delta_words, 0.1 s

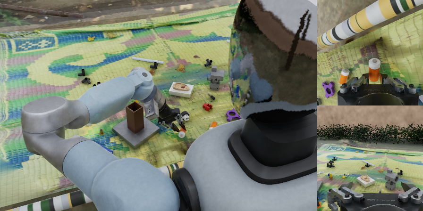R 357 649 827, -54 26 80, 83 0 55, 104. L 90 836 806, 53 84 12, -85 53 1, 24. Camera 883, 0 66 75, 100 0 0

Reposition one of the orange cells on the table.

L right 3 up 2 tipaway 6 cw 7 tipleft 4 close 24
